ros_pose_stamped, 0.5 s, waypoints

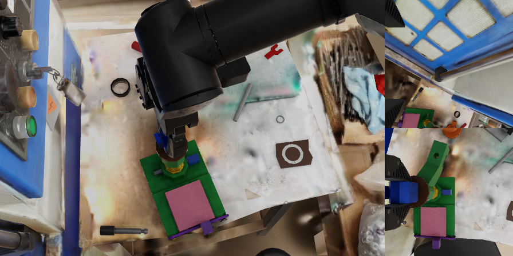R 414 -152 206, 3 8 -100, -92 40 0, 34. L 265 234 528, 54 -9 -84, -16 -99 0, 108. Camera 169 35 1039, 26 -26 -93, -71 -71 0
right_pose: {position: {x: 0.4142, y: -0.1519, z: 0.2062}, orientation: {x: -0.548, y: 0.835, z: 0.024, w: 0.036}}
right_gripper: {position: 0.0338}
left_pose: {position: {x: 0.2653, y: 0.2339, z: 0.5277}, orientation: {x: 0.956, y: -0.077, z: 0.282, w: 0.024}}
left_gripper: {position: 0.1078}

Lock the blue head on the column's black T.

right_pose: {position: {x: 0.4148, y: -0.1534, z: 0.1945}, orientation: {x: -0.546, y: 0.836, z: 0.028, w: 0.034}}
right_gripper: {position: 0.0000}
